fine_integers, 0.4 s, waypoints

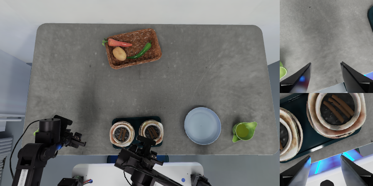R 172 -25 137, 16 -6 -99, -35 -94 0, 44. L 251 280 144, 16 -7 -98, -35 -94 0, 44. Camera 303 -6 853, 18 -1 -98, -1 -100 1
17209,-2456,13680,30486,-5501,2608,4374,25053,27955,14433,30446,-5531,2708,4444

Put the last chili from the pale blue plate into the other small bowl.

16916,-2897,13973,30521,-5532,2600,4511,25074,27954,14445,30446,-5532,2707,4464
